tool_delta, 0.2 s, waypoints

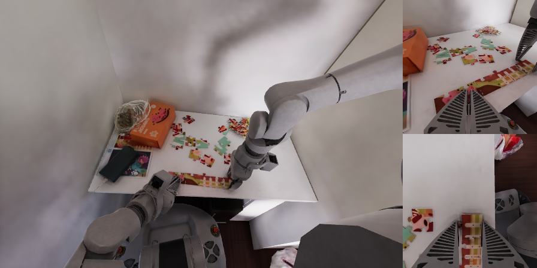R 209 605 259, 0 100 0, -5 0 -100, 51. L -5 607 253, 38 64 67, 87 0 -49, 5. Base. Head -14 52. Camera 625, 12 77 62, 99 -15 0

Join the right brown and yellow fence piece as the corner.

R500499503500500500497 L500500500500500500501 B500500500 E500499
